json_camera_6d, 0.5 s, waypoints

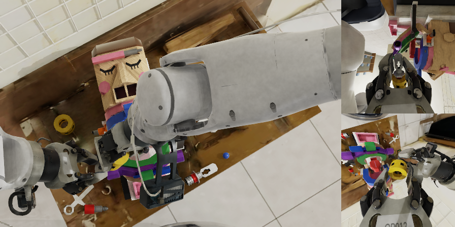R -97 71 799, -44 41 80, -83 15 -54, 50. L -138 105 854, 60 16 79, -22 -91 35, 23. Camera 1114, 0 -26 -97
{"right": {"position": [-0.097, 0.071, 0.799], "rotation": [0.335, 0.902, -0.274, -0.831, 0.145, -0.537], "gripper": 0.050}, "left": {"position": [-0.138, 0.105, 0.854], "rotation": [-0.770, 0.385, 0.509, -0.224, -0.910, 0.350], "gripper": 0.023}}

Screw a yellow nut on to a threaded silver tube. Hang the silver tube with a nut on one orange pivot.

{"right": {"position": [-0.099, 0.075, 0.800], "rotation": [-0.564, 0.550, -0.616, -0.694, -0.720, -0.008], "gripper": 0.048}, "left": {"position": [-0.137, 0.104, 0.852], "rotation": [-0.766, 0.384, 0.516, -0.222, -0.910, 0.349], "gripper": 0.008}}
